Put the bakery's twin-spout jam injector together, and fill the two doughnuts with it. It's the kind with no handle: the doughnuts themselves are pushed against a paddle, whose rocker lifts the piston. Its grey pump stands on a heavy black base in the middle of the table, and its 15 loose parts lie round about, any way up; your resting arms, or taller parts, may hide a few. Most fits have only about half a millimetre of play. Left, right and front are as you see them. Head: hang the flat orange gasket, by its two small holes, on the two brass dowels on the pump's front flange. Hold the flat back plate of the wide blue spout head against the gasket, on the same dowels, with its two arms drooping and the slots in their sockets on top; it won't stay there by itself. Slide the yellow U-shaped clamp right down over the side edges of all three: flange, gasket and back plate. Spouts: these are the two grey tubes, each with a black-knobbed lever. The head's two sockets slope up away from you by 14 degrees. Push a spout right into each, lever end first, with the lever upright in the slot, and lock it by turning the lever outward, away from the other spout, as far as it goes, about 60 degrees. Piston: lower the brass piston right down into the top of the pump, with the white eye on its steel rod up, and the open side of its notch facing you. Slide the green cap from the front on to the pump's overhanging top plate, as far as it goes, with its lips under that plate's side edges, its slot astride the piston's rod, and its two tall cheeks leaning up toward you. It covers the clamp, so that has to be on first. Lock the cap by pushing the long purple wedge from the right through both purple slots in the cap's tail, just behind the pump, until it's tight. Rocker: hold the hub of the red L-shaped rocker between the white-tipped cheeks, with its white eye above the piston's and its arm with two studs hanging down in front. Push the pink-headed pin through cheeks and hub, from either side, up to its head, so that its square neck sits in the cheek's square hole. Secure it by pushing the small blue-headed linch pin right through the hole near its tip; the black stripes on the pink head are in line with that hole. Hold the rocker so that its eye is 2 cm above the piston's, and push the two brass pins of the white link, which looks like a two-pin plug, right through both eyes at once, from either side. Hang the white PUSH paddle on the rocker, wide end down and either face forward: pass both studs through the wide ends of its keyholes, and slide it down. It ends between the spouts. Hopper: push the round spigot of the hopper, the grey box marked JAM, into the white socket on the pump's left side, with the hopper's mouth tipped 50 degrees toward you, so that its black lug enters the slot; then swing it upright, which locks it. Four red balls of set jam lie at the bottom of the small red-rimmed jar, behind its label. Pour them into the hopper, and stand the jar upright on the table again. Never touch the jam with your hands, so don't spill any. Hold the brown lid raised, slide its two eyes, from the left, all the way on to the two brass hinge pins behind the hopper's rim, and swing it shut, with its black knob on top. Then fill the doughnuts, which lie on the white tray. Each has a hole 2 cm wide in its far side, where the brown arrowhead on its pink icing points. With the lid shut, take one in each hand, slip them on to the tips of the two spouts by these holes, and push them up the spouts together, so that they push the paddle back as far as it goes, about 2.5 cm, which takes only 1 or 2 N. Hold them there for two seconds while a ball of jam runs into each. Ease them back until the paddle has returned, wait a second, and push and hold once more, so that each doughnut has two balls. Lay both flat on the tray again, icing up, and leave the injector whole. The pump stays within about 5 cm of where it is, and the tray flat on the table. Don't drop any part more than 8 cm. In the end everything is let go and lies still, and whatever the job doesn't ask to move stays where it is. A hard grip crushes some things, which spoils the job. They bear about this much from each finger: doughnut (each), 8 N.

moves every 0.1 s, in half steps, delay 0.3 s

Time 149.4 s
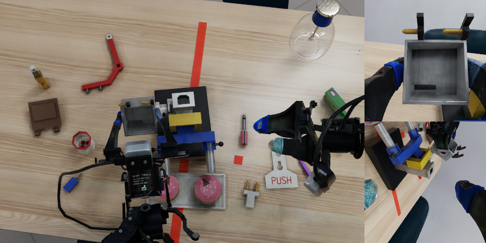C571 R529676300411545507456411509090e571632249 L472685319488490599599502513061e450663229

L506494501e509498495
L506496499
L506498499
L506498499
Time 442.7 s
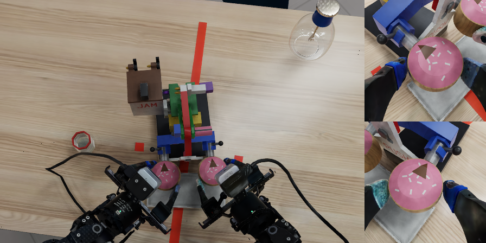C571 R510704297446546570579500561060e563648226 L485711294560545566572506431060e420655234

hold
hold
R503504490498500498500 L503502490498502502500
R504508479495500494500 L504506479
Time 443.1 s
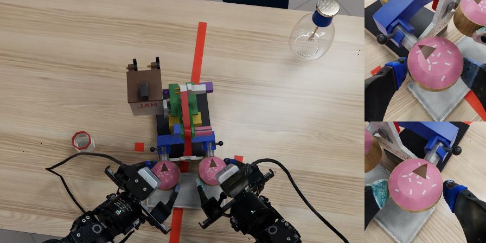C571 R510704297446546570579500561060e563648226 L485711294560545566572506431060e420655234

R505510471493500495500 L503510470494502505500
R505512469491500495500 L506510465493502505500
R505510477493500495500 L505510473494502503500
R503510477495500494500 L503510473494502503500
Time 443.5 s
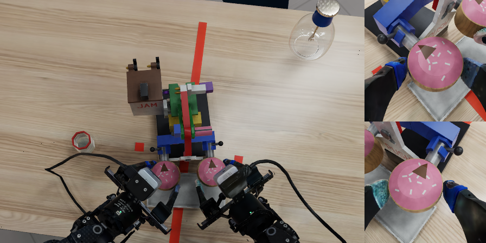C571 R510704296446546571580500561060e563648226 L485711294559545567572507431060e420655234

R505510477495500494500 L503512473494504503500
R505512475493498495500 L505510471494504503500
R505510477493498495500 L505510471494504505500
R505510477493500495500 L505510471494504505500
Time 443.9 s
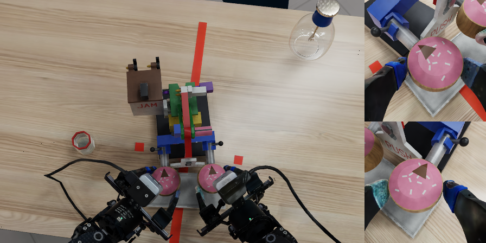C571 R510705293448549570580500560060e563647224 L485711291558547566572507431060e420654232

R505512477493500495500 L505510473494502503500
R506512479495498494500 L505510473494502503500
R506508485 L505508477494504503500
R505508489 L504506483494504501500
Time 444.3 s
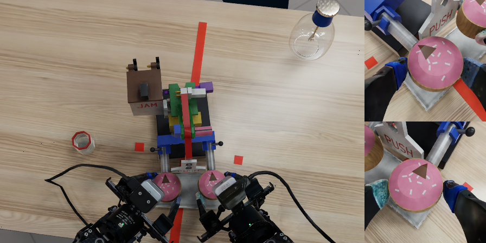C571 R510706290449552568580500560060e564646223 L485712288558548566572508431060e419654231

R505508491 L505506487
R505508491 L505506487
R505508491 L503506488
R505508491 L503506488
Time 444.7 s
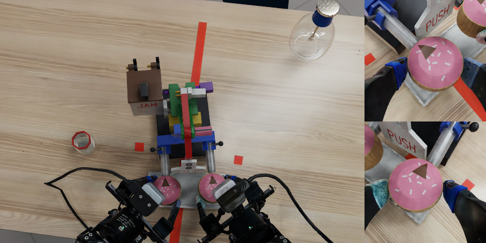C571 R510706289449553568580500560060e564645223 L485713287558549565572508431060e419654230

R505506493 L503504490
R504504496 L503504492
L502502496
hold
hold
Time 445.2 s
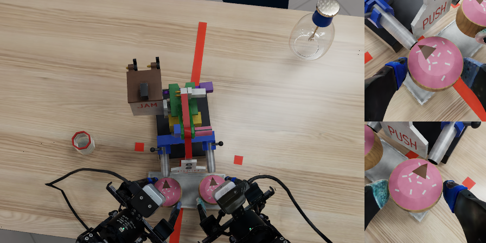C571 R510707288449554567579500561060e565645223 L486713286558550564571507430060e419654230

hold
R496506498498486500500 L500518504494492501500
R491512495498470500500 L501536508490482499500
R496514498500464498500 L502530518492484497500
R496512500500464498500 L505514528496490496500
R494512501498462498500 L504506532502494498500
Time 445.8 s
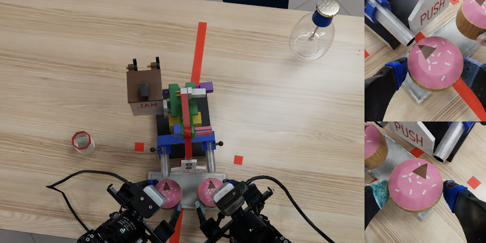C571 R509708286444555562575501566060e565645224 L486716285556553564573505432060e420654230

R492512503496462500500 L503508524
R493510509496464500500 L503512512
R489506511496464500500 L503512508
R488504516498474500500 L503508506
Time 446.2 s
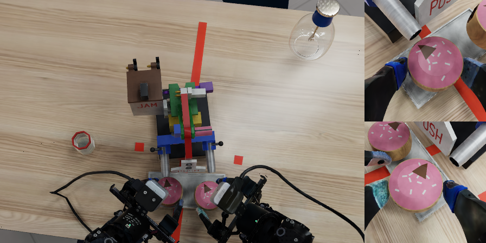C571 R507711285431557544554501584060e566645230 L486720287553555565577502436060e424657231

R492504519500484502500 L503502506
R494508515500492502500 L500502504
R495510513
R495506507
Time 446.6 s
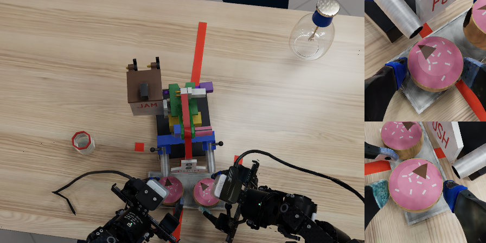C571 R506713287423559526534503594060e564646236 L486722288553554566577502436060e426658231

R494506505
R494510505
R494508505
R496502504
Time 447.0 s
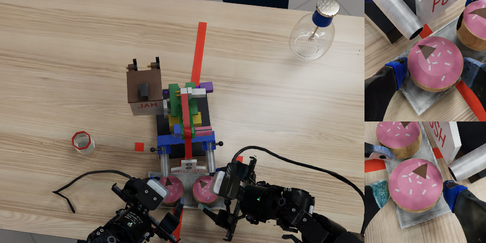C571 R506715288423559525532502595060e563647239 L487722289553554566577502436060e426658231

R496500504
R496500502
hold
hold
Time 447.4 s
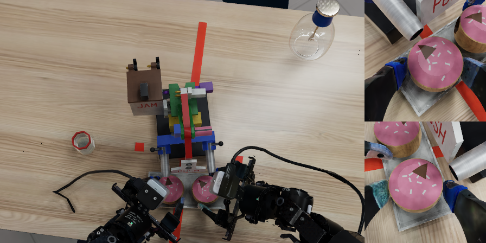C571 R505716289423558525532503595060e562648239 L487722289553553566577502436060e426658231

hold
hold
hold
R500500500500500500514 L498500500500500500514
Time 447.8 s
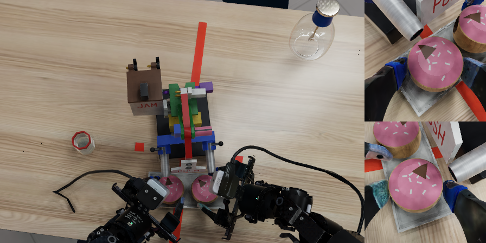C571 R505716289423558525532503595060e561648240 L487722289553553566577502436060e426658232

R500500500500500500512 L500500500500500500513
R500500500500500500506 L500498502500500500507
hold
L502496502
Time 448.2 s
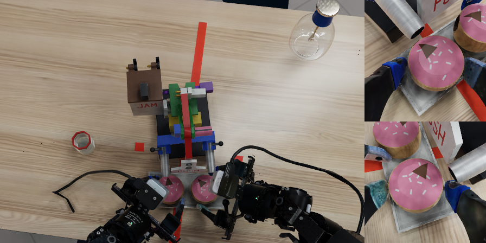C571 R505716289423558525532503595068e561648240 L486723289553554566577501437068e426658232

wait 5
L488488485
L475476473
L461472462501502494500
L455472461503504490500
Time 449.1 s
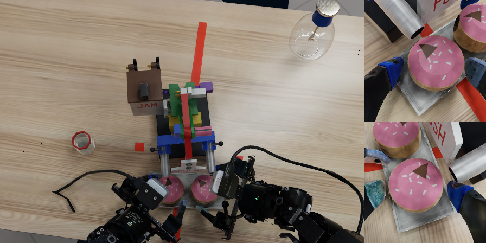C571 R505716289423558525532503595071e561648240 L487722289553554566577501437072e425657231

R517484494 L446466470506508481500
R537470488 L439462475509510473500
R529476491 L452480485506504485500
R530466495503502512500 L450480486505504487500
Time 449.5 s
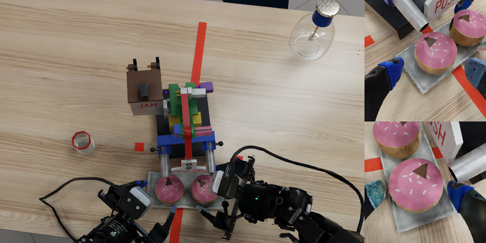C571 R505716289422558525532503595071e562648239 L481715284558547566576497435072e418652228

R534444498506504521500 L446460482509508475500
R553432502509506527500 L426452482511508473500
R551424506512506535500 L421452479507508473500
R549422506512506537500 L421444479507508471500
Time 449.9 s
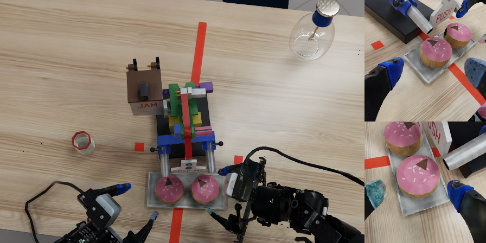C571 R511709287419553525531503595071e566643237 L474707282569531565571488431072e411646227

R557424508510506533500 L421440481509508473500
R557420506512506533500 L420436483507508473500
R557418506512506533500 L420432485507510471500
R537452506508504519500 L450462490504506485500
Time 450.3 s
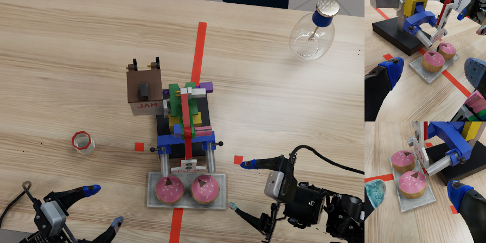C571 R521693288409528531534503594071e571638235 L461695279578509562563477425072e404638229

R517488506 L481494496
R504500502 L497502494
L500502496
L500502496
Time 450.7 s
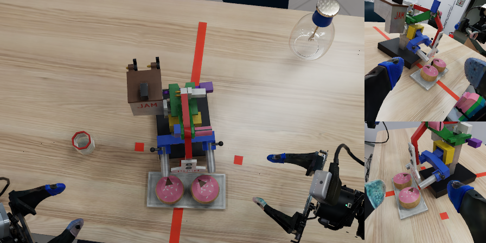C571 R530681288407510535535504593071e573634233 L449684277580494559555472422072e400632232

L500502496
hold
hold
hold
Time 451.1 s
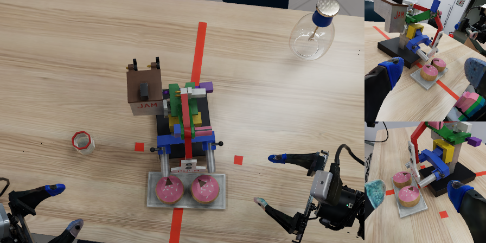C571 R530681288407510535536504593071e573634233 L449685277580494559555471422072e400632232

hold
hold
hold
hold
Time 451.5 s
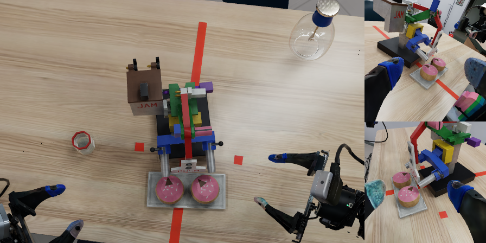C571 R530681288407510535536504593071e573634233 L449685277581494559555471422072e400632232

hold
hold
hold
hold
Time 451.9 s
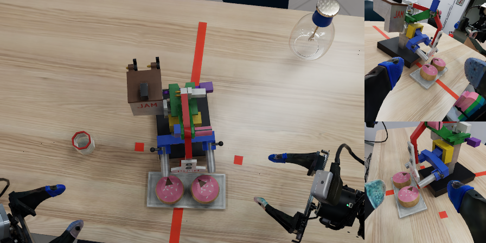C571 R530681288407510535536504593071e573634233 L449685277581494559555472422072e400632232

done
